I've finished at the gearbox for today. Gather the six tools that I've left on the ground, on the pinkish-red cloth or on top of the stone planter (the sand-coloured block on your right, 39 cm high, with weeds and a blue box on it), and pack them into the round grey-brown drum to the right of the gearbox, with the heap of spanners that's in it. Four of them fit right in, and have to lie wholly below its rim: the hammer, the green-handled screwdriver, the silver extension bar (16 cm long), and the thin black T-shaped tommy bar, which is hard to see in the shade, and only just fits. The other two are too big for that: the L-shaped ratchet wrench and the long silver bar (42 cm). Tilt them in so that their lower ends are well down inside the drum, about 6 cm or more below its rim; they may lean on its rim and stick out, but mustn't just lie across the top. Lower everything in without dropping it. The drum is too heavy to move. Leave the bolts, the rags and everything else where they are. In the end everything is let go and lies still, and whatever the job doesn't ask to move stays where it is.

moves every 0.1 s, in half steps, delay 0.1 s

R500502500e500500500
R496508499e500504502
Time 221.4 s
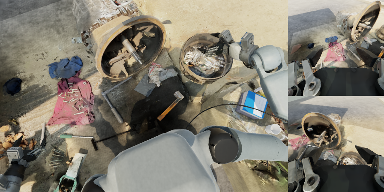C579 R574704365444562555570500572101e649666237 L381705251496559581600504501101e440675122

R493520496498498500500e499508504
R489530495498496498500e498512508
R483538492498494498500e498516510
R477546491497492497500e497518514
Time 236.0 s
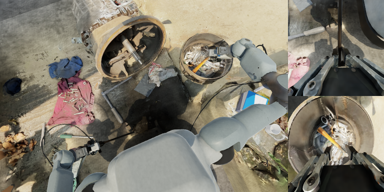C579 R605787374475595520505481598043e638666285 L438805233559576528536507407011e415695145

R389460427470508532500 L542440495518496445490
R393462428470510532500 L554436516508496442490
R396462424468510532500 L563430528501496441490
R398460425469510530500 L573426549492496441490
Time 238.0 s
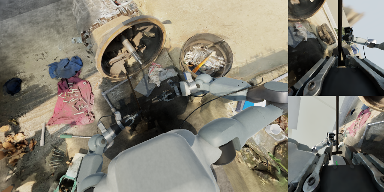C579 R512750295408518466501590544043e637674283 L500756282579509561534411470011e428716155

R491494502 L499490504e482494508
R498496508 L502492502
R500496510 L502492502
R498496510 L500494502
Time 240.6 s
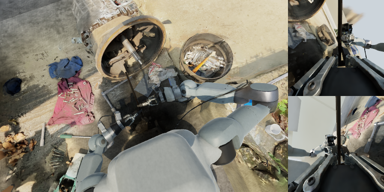C579 R491752289407518467501590544012e631687286 L500755283579508561533411469011e427715155

R499500496500500500489
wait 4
L500500500500500500529
L500500500500500500529
L500502500500500500524
R499496504 L500502500500500500508
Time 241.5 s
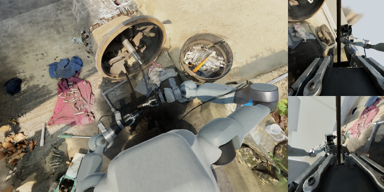C579 R491753288408518466502590543012e631687286 L500754283579507561533411469038e427715155

R499496504
R499496504
R499496504
hold
R532498515502498498490 L477500483
R563496528503498495490 L454498465
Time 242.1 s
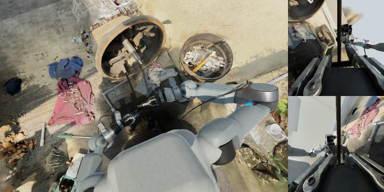C579 R493751289408517465500590543012e632684285 L499754282579506561532411468039e425713154

R594512559514498483490 L421512450493494505514
R607522572522496474490 L404520444486488507514
R613524584525494469490 L394540452473476512511
R613524584523494468490 L391554464462464516500
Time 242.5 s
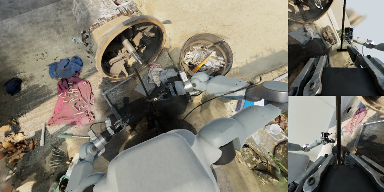C579 R514755301414536465513583554012e637672284 L480758273572517567539410481052e421701146

R610522585525496471490 L391560464457460517500
R613524584525496469490 L389560464459460518500
R615524584523496468490 L387558463459462518500
R612522586523498468490 L388556461457462517500
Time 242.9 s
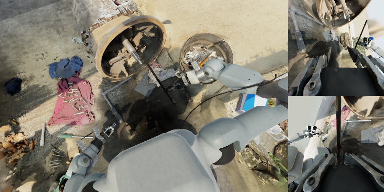C579 R539761318428562470528566570012e640661281 L453774266543551575550418527053e424688135

R614524588523498468490 L386552461457462517500
R614526586523498468490 L388550461459462518500
R614526586523500468490 L386550461459462518500e505494495
R617526585523500468490 L386548461460462516500e494508507
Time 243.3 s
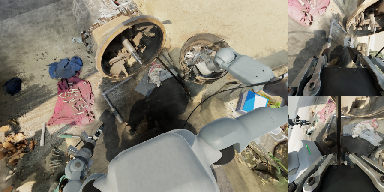C579 R558766332442579479538549579012e641658280 L432785259518574565547435560053e426686132

R617526585521500468490 L385548465460464516500
R617526585521502468490 L382546470460464516500
R616526587522502466490 L379548472459464518500
R617526585520502465490 L379552472459464518500
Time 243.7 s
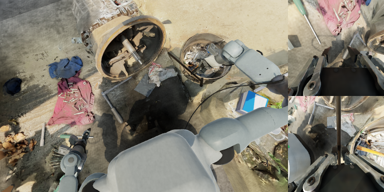C579 R582771347463592491545526585012e641657280 L408796251493591541533464587053e424692137

R616526587519502467490 L384550477462464516500
R615528584519502467490 L388548478462464516500
R619528583520502465490 L407538484469472512500
R617528583520502465490 L425532488476478509500
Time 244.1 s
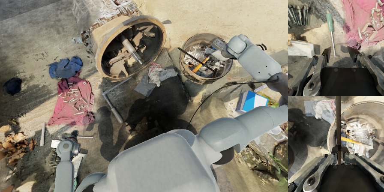C579 R604777364486599504548503587012e640660282 L386805246477597512513491599053e419704149

R605526572517502469490 L447524489482484506500e496538546
R595524562514502472490 L465518492489488506500e499528534
R570516544511502480490 L484510497493494503500
R550510531507502487490 L495504497
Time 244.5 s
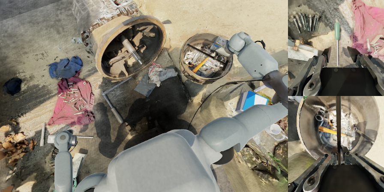C579 R621782376504599514547486587012e638664285 L378809244472596501504501600053e418710157

R529506517504502493490
R517502508
R510500502
R508500502
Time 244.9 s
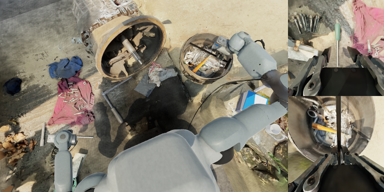C579 R623782378506599515547484586012e638665286 L378809245472596501504501600053e417711158

R508500502
R510500502
R508500502
R506500501
R504500501
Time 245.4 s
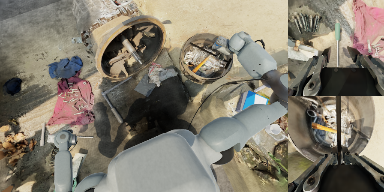C579 R624783378507599515548483586012e637666286 L378809244472596500504501600053e417711158

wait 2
R502528500 L482514500
R504558501 L463528500
R499574496 L436544501
R497572493 L420556499
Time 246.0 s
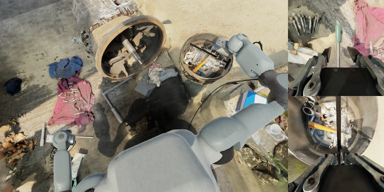C579 R625791378507598516547483586012e635670288 L373814245473596501505501600053e416712161

R500566498 L433564496
R502566498 L454568496
R503566497 L478562499
R501566496 L484550499
